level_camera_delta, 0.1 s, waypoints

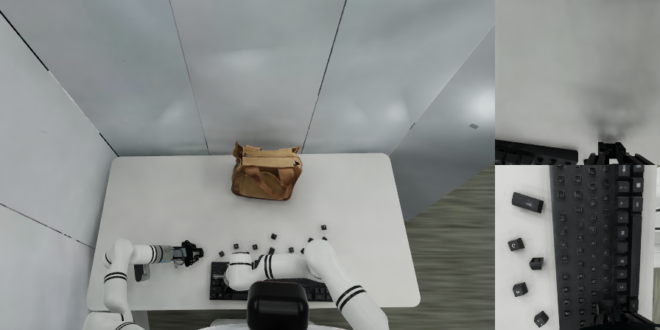R -79 1206 132, -16 99 0, -2 0 -100, 15. L -190 1226 236, 62 76 16, -25 0 97, 16. Camera 1246, -1 90 43, 100 1 0

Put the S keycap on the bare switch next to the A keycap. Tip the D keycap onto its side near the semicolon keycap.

R499501499500499500493 L502502499499500500512
